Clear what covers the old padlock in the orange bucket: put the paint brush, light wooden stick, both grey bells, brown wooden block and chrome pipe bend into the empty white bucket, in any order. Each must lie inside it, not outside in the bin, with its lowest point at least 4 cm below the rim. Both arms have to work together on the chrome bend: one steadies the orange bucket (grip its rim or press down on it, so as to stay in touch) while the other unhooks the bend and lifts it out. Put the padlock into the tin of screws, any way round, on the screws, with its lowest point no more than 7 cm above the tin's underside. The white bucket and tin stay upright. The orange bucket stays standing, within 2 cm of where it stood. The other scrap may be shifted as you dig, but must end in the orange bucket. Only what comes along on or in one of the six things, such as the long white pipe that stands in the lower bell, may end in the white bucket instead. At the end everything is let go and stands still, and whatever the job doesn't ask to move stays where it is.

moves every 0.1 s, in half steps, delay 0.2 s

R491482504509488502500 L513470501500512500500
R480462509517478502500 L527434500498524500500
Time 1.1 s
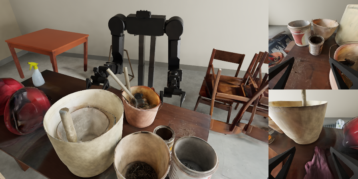C535 R439651459482535408402501520099e448664574 L551656432479539410403501523099e593664542

R451420512520466514500 L541400523494540491490
R441394512522458515500 L544384543493552487490
R437390513523458519500 L530406573495556479479
R446400515525458518500 L516436591498556474485
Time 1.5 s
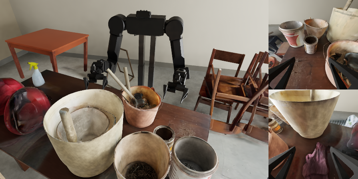C535 R435644462504552415400498494099e432657571 L554643438454541421413500550088e607657540

R468414512526456520500 L495462606502560475477
R479426507526456522500e369368460 L493466605500560473486
R509438504524454523490e388366454 L480470602495558472481
R518450508527454533490 L466480605493558471489
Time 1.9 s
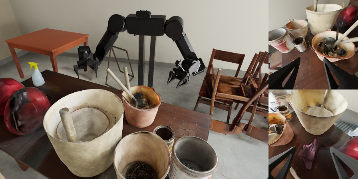C535 R431624466526570434411490455097e403635560 L553634461431553450448513585054e632640537

R550450502519452528487 L436494607487558472489
R569450497515450527493e445362427 L419506605479558472500
R571458503515452535487e453344425 L410508586472552478500
R577462502512452538491 L412512575473544482500
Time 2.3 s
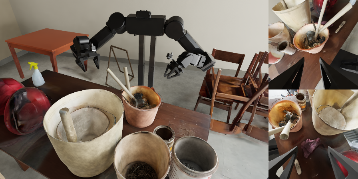C535 R443614467531584455436483425079e390610547 L542636481430566473489528595040e637633530

R601476500513448534487 L424508558482532492500
R616484494512446532493e529374377 L441500545487524497500
R624498486512446532490 L472498519491510498500
R622510478512448530495 L485492508497504503500
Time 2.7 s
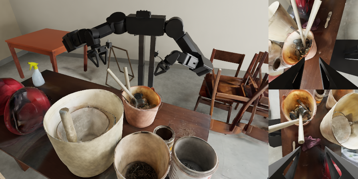C535 R459610468525592471466480408064e390588530 L531639491431569479510538592040e631638522

R625532473514454523495e597438367 L496494501
R616548467514462523500e607454377 L496494501
R603554460512468522500 L496494501
R605564458513472519500 L496494501
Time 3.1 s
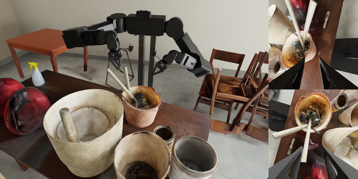C535 R482615464515598486503485401057e406574505 L530639491431569479511539591040e629639521

R603570458513474517500e630488410 L496494499
R603570458513474517500e639482420 L498496499
R577566460509480518500
R567556461505488511500
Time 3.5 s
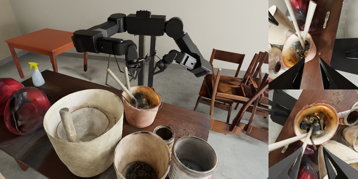C535 R505631458504600499529498404057e430573487 L529638492430568479512540591040e629639520

R535554477504496507500e566496475 Le507492494
R515560492e540492488 Le507492494
R495548497500500508500
R502530493 L504502499
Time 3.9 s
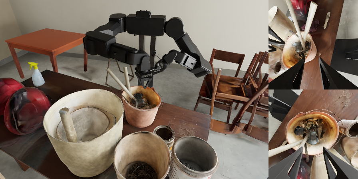C535 R511641455501600502534501406057e443573481 L528638492429568479511540591040e629639520

R507518496e516492496 L504502499
R511510501e516488496 L504502499
R504504501
R507492494
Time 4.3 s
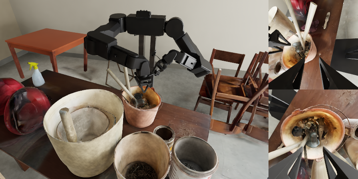C535 R511646455501600502533502406057e445573481 L529638492430568479511540591040e629639520

R509490494
R506496499
R503498497
hold
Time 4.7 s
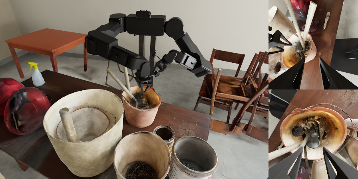C535 R511645454500600501533501406057e446572481 L529638492430568479511540591040e630638520

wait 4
R501528496507500504500
R500558492515500509500
R500584492519502512500
R498598500521504509500e561546489
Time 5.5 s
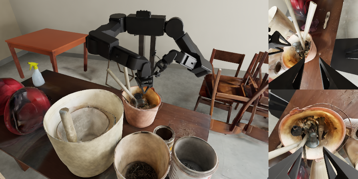C535 R512647452497600503534504406057e449573480 L529638492430568479511540591040e630638520

R495588505514506507500e540542494
R488570503504504507500
R490560511
R496556517
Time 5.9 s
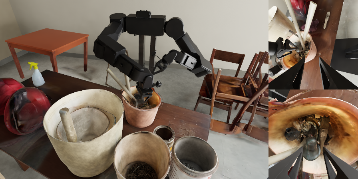C535 R511663451491599511532513406057e458580478 L529638492430568479511540591040e630638520

R499536513
R499520511
R500510508504500499460
R502510508504500499460
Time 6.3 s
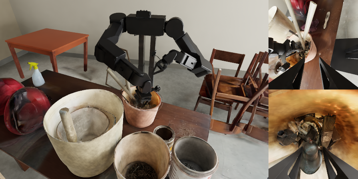C535 R511667452492599512532514406050e458584478 L529638492430568479511540591040e630638520

R501510506502500500460
R502510508501500498462
R502508510503500497462
R501510512504498499462
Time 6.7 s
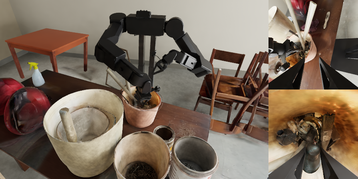C535 R510667452492599511532513406039e458584478 L529638492430568479511540591040e630638520

R500510510
R502508508
R502508508
R502506508
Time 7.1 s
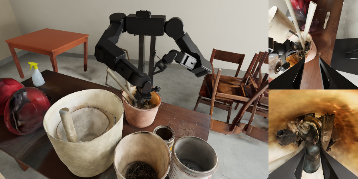C535 R511667452492599512532514406039e458583478 L529638492430568479511540591040e630638520

R502506508
R502508508
R502508508
R502506508
R501480504
R500452500
R491420488496502499490
R485394479490502500490
R457378476482510500490
R439376478475518500490
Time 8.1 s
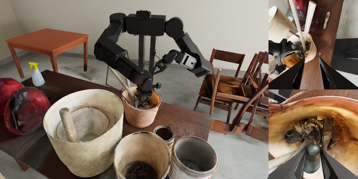C535 R511655452493599512529514405039e453575479 L529638492430568479511540591040e630638520

R431370486472520497490e406382538
R434368490468520496490e413380548
R424372484468518498490
R416390478472518497490
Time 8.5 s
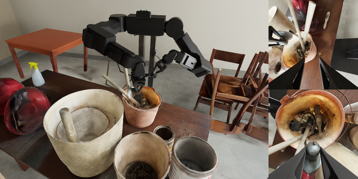C535 R501635447496600496514497401039e441561484 L529638492430568479511540591040e630638520

R408406453471520493490
R408410438471518491490
R405426423474518488490
R399440408474516488490
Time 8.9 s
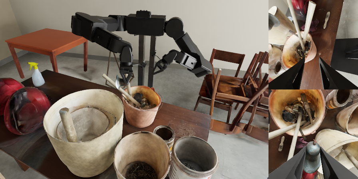C535 R485620441499598480501481402039e427550493 L529638492430568479511540591040e630638520

R392456395476520487490
R390470395480520486490
R392496397482520486490
R393522399485522487490
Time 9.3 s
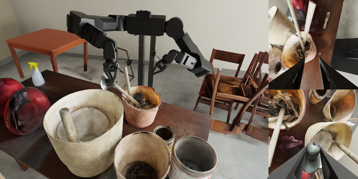C535 R466613421506593464492464407039e420552496 L529638492430568479511540591040e630638520

R404554412491520488490
R418570419491520490490e514564474
R452592438494516493490e525572469
R474606453498512490490
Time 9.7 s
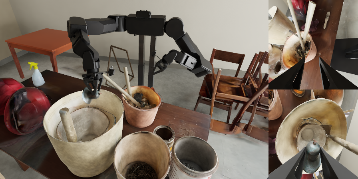C535 R449623406507590457482459411039e421560494 L529638492430568479511540591040e630638520

R474610461501510496490
R470608460500512498490
R468606469500512500490
R467602481500512502490
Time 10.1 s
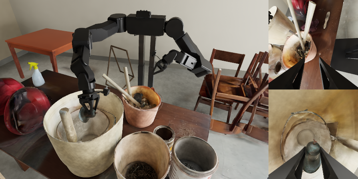C535 R447649397512589456475460412039e431575487 L529638492430568479511540591040e630638520

R468584489499510504490
R471570499501506504490
R478550501
R480538501499506504490e520528497
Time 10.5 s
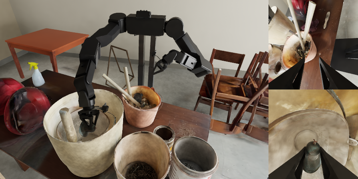C535 R444668397512589457472461412039e440586483 L529638492430568479511540591040e630638520

R485514498e504514501
R494496493
R498486490496500499516
R498488492496500501516
